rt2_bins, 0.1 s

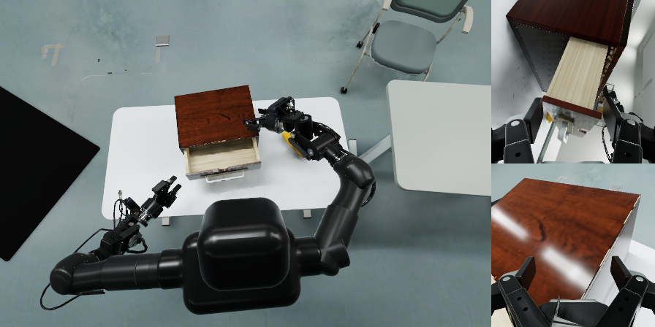R 548 -83 236, 56 63 -54, 60 -76 -26, 87. L 317 245 157, 75 -64 -20, 29 4 96, 61. Camera 29 -26 1193, 31 -2 -95, -9 -100 -1

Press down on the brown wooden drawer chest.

0 125 139 125 113 123 139 0 118 111 125 127 128 123 118
